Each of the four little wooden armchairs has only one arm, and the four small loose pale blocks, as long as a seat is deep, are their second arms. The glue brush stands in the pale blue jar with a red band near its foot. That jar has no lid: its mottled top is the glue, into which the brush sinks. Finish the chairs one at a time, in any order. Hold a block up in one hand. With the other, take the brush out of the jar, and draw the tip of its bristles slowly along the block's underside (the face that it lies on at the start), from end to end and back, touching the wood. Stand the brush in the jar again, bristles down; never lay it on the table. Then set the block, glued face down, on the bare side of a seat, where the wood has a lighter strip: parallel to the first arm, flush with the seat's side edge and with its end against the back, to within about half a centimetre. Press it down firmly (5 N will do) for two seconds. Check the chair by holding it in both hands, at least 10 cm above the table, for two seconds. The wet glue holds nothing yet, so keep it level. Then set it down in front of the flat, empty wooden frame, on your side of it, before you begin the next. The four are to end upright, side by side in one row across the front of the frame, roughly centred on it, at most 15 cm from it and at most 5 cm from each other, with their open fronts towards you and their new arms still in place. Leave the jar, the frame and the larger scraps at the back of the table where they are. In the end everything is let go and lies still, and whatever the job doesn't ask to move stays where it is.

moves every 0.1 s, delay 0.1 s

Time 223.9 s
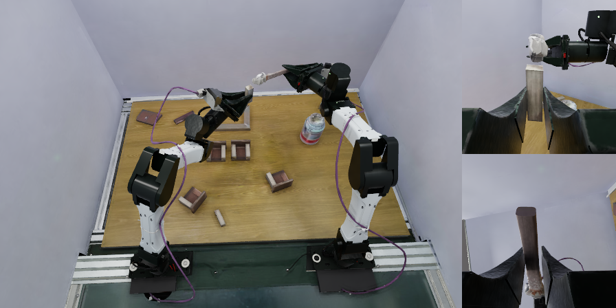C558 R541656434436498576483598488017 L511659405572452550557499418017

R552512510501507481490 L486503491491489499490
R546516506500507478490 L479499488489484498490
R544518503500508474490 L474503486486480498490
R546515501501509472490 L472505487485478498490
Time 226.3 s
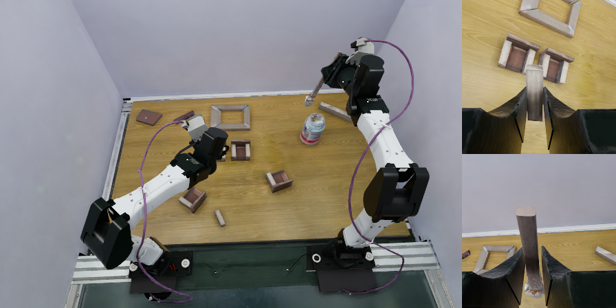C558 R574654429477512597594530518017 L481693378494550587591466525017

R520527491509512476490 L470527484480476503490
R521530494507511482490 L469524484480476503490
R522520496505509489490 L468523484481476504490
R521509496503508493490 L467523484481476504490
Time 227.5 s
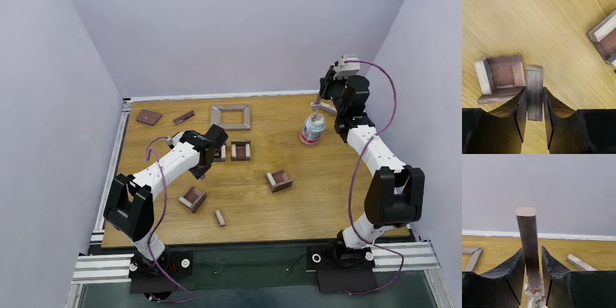C558 R575663427486503599599502514017 L463713363461585536565498576017

R515509494497505498490 L487518494498495503490
R515510494497505498490 L487518495499496503490
R515510494497505498490 L488516497500496502490
R515510494497505498490 L489513500502497501490
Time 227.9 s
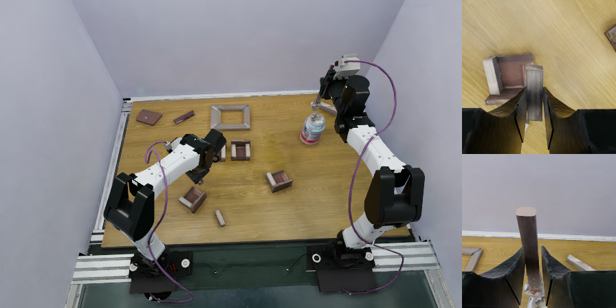C558 R575663427486503599599502514017 L461717359459586531563503578017

R515510494497505498490 L491510502503497500490
R515510494497505498490 L491510502503497500490
R514510494497505498490 L492505504503497500490
R511507495498504498490 L493502505504497500490
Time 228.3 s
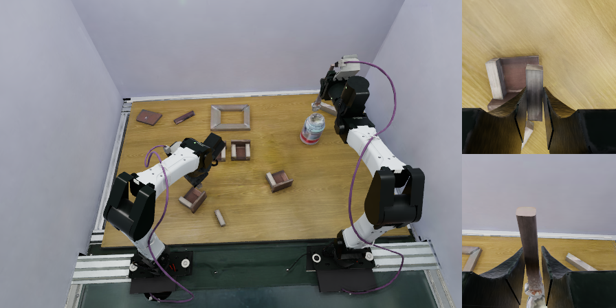C558 R575664427487504599599502513017 L459722357458586529562505578017

R509505497498503499490 L494500505504498500490
R508504498 L494500504503498500490
R507504499 L494499503503498500490
R507505499 L494499503503498501490
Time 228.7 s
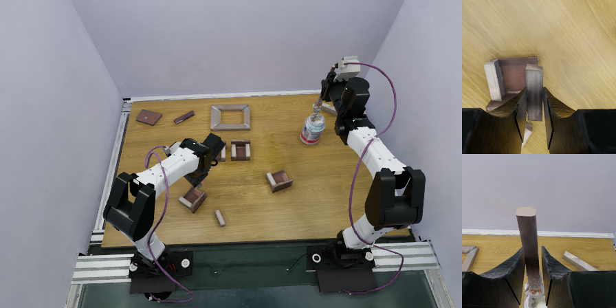C558 R576664426489504599599501511017 L459722358458586529562504578017

R507504499 L494499503503498501490
R507504499 L494499503503498501490
R507504499 L494499503503498501490
R507505499 L494499503503498501490
R507505499 L494499503503498501490
R507504499 L494499503502498501490
R506504499 L494500503502498501490
R506504499 L495500503
R506503499 L497500503
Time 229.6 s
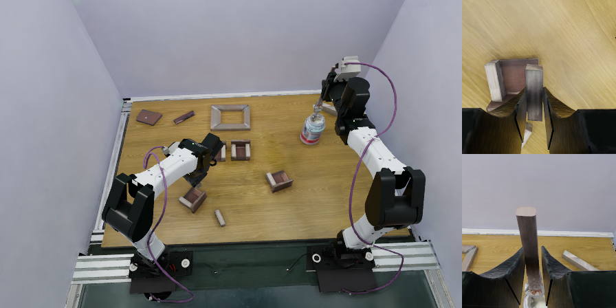C558 R577664426489504599599501511017 L459722358458586529561503579017

R505503499 L497499503
R504503499 L497499503
R503502499 L497499503
R503502499 L497499503
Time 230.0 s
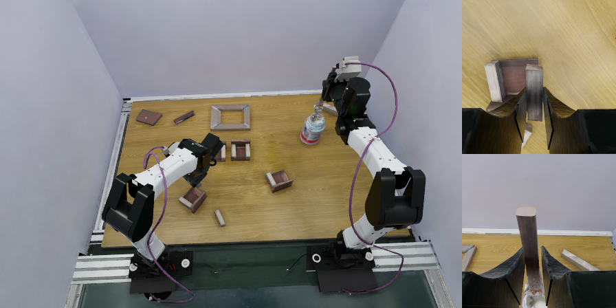C558 R577665426490505599599501510017 L458722358458586529561503579017

R503502499 L497499503
R503502499 L497499502
R503502499 L498499502
R502502499 L498499501
R501502499
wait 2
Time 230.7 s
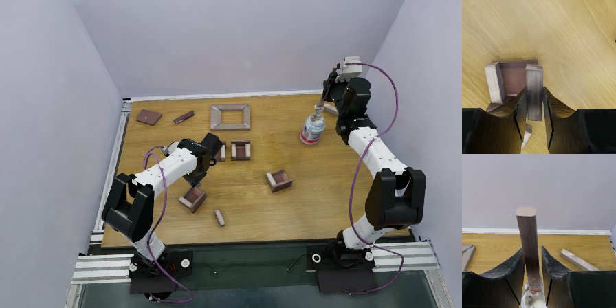C558 R578665426490505599600501510017 L458722358458586530561502579017

hold
hold
hold
hold
hold
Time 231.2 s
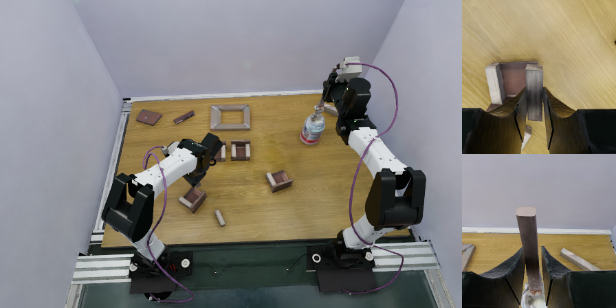C558 R578665426490506599600501510017 L458722358457585530561502579017

R501502500 L498504500500499500490
R501505500 L497508501
R501512501 L495513501500497500490
R502516501 L494517502500496500490
R502519502 L496519502500496500490
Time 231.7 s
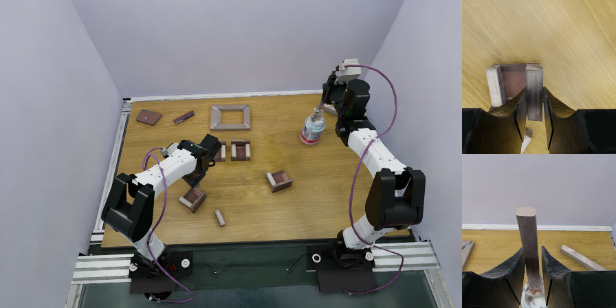C558 R578668425490507599600501509017 L457723358457585530560502580017

R501519503503500500490 L498521502
R500524505504500500490 L501522502
R499529506504500500490 L502524501
R500539507504500500490 L503523500
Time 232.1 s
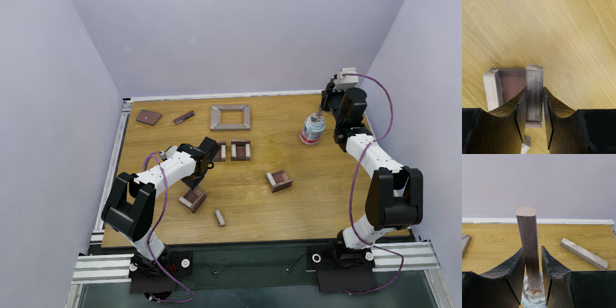C558 R579676424491508599600501509017 L456728358456585529557501582017

R499546508 L504521499
R499539508 L504516499
R499536508503499500490 L505514499
R499533508505499500490 L506513497
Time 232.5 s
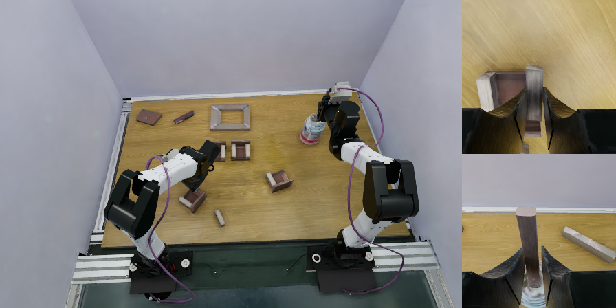C558 R579690423491510599600501509017 L456732358456585529556500583017

R498528507505499500490 L506512496
R498530506503499500490 L506513494
R498526506503499500490 L507512494498501501490
R498514506504499500490 L507512494497501501490
